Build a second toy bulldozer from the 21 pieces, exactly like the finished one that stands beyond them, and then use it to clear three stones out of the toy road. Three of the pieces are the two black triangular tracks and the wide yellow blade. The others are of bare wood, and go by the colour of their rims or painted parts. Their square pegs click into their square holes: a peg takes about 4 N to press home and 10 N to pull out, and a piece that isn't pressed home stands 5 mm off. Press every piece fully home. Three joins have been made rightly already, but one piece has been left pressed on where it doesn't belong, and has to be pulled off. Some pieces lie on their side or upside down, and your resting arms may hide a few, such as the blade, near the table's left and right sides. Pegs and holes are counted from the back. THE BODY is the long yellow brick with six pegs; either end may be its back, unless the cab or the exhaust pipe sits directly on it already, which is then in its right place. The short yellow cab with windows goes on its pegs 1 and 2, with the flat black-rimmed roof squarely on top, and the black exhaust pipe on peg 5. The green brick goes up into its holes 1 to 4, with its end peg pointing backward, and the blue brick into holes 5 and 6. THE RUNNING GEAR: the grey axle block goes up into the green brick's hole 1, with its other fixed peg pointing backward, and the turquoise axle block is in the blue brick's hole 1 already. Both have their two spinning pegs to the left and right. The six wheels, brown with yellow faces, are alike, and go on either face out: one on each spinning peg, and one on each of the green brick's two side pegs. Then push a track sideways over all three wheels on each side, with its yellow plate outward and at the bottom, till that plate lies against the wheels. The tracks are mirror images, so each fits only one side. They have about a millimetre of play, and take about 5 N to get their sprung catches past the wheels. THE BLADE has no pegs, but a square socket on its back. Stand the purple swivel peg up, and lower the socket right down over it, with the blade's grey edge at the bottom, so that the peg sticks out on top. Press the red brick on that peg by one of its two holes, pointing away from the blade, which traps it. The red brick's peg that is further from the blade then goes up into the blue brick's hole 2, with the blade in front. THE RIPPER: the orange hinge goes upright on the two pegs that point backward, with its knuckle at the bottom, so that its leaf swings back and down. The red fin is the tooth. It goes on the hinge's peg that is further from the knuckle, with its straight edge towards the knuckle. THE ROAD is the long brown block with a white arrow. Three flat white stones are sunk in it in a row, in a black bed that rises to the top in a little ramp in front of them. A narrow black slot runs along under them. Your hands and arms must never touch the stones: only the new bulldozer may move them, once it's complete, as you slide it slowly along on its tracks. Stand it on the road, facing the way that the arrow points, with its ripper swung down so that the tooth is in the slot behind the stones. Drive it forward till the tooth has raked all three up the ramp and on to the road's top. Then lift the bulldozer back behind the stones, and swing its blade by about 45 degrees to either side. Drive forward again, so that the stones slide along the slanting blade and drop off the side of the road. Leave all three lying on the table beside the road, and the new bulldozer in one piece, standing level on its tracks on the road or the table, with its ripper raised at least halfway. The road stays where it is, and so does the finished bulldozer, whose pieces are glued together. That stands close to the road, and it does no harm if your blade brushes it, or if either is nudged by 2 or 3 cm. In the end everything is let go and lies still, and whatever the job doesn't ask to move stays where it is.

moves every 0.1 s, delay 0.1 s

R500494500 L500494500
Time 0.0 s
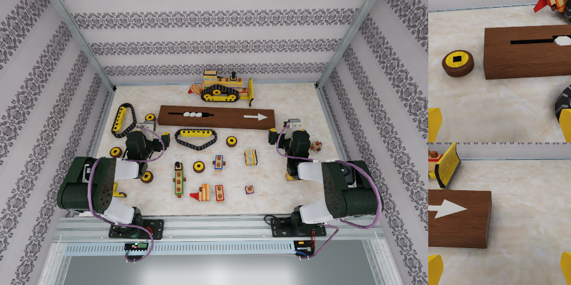C560 R575690376502538592600496499093 L431693375509543590599502489093

R500487500 L500488500
R502475501 L499476501
R503459503501501500500 L497462503501499500500
R512455505498503500500 L488457506498496500500
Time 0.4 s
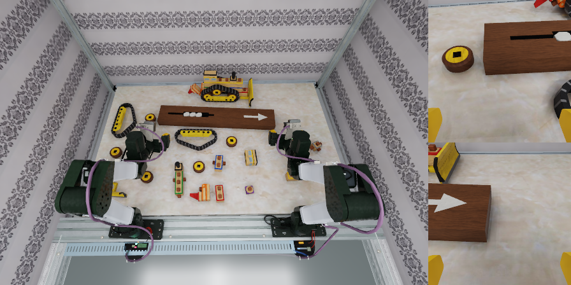C560 R575689375502541591600496499093 L431692374509545589599501489093

R521461503493506500500 L478462507493493500500
R529475495486508500500 L467473500487490500500
R530484488482507501500 L461482493483489500500
R529484479480507502500 L462484483481489500500
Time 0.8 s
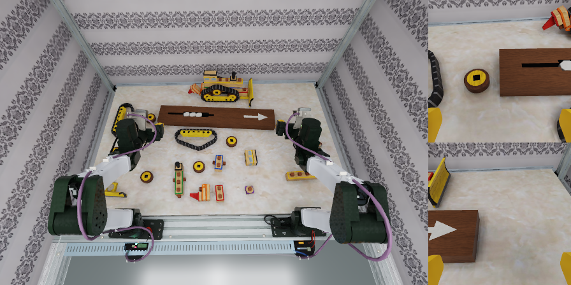C560 R582676377509544589600496492093 L424678377504548588600501495093

R527481473481507503500 L463481478481488499500
R523477466481507503500 L466476471481489499500
R521476460481506504500 L467474466481488498500
R517478455482506505500 L472475460482489498500
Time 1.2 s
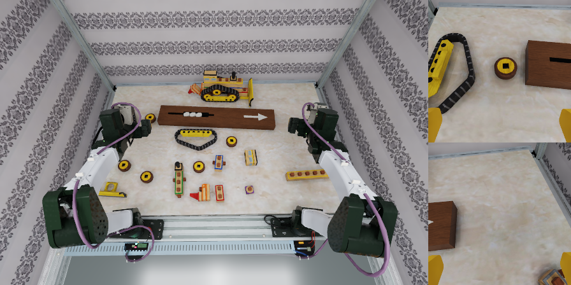C560 R593668370517560578598496482093 L411670372493562578600500509093

R513479452482506505500 L476477456483490498500
R506485457485504504500 L483483460485492498500
R503484456486503505500 L485483459486492498500
R502483454487504505500 L487481457486492498500
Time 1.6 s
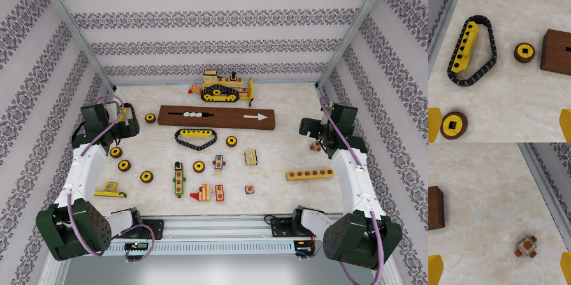C560 R598662361520570568597496475093 L406664363489571569599499517093

R502480454488504505500 L487478457487492498500
R499478453490504505500 L490475454489492498500
R496479450489504505500 L493476452489492498500
R494480448489504505500 L495478449488492498500
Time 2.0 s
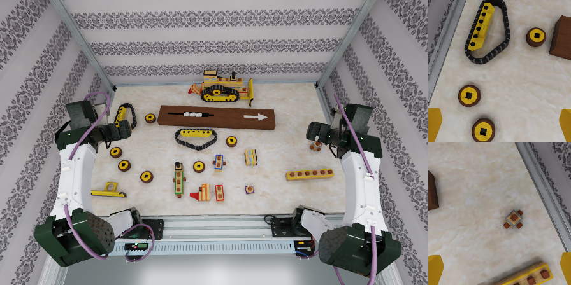C560 R600657349521578559595497469093 L402658353486579560597499525093

R493486460492502504500 L497484461490494499500
R492488462492501504500 L498487463491495499500
R491490464493501504500 L500489465492495498500
R492488466494501504500 L499487465493495499500
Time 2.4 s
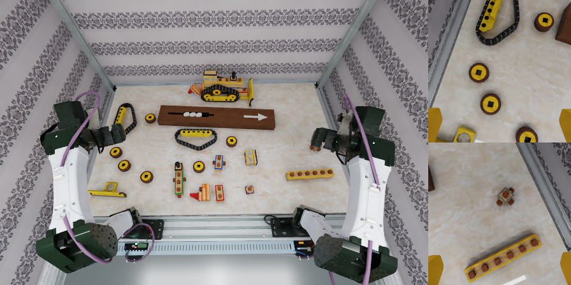C560 R600653338521584551594498465093 L401654344484584552595499530093

R491486469495501503500 L500484468494496499500
R492489475496500503500 L501487474496497500500
R492491478497500503500 L501489477496497500500
R493492480498500502500 L502491479496498500500
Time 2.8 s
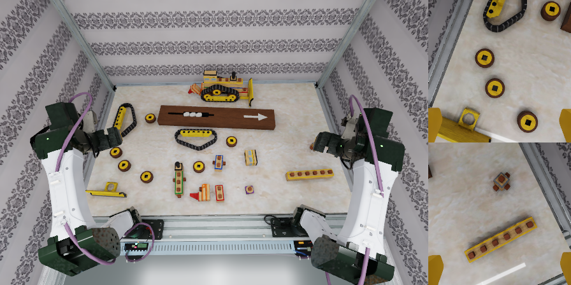C560 R600651331520587545593498463093 L401652337484587547594498534093

R492491481498500502500 L500490480497497500500
R492489483 L500489481498497501500
R493490484 L500489482498497501500
R493491484499500501500 L501489482498498501500
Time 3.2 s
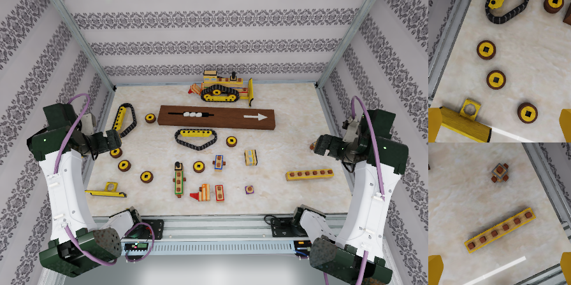C560 R599650328519588543592499462093 L401651334484588545593498536093

R494491485 L500489484
R494491488 L500491486
R495492490 L500492488
R496493492 L500492490
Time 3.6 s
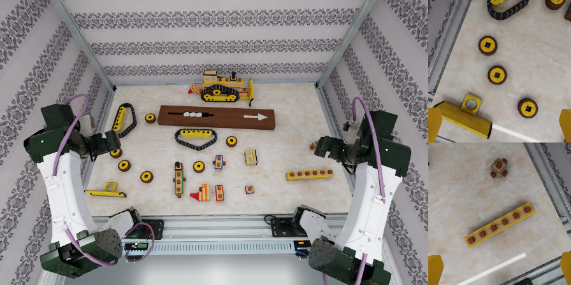C560 R598649326518589542592499462093 L401650332484589543593498536093

R496493493 L499492491
R496492493 L499492491
R496492493 L499492491
R496492493 L500492492
R496492493 L500492492
R496492494 L500492492
R497494495 L500492492
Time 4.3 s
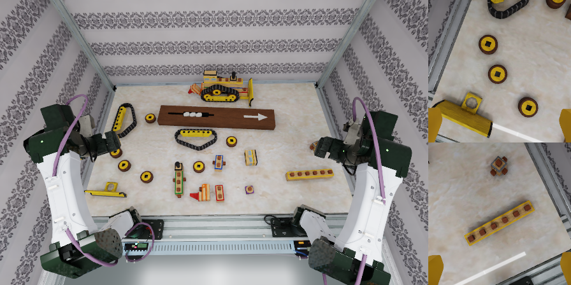C560 R598649325518589541592499462093 L401650332484589543593498537093

R497496496 L500492492
R497497496 L500492492
R498497496 L500493493
R498497496 L499496495
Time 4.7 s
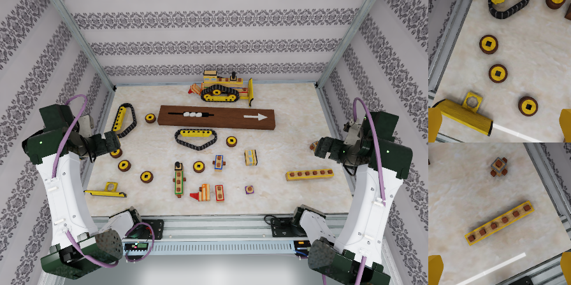C560 R598648325519589542592499462093 L401649331484588544593499537093

R497497496 L499499497
R497496496 L499501498
R497497496
R497496497
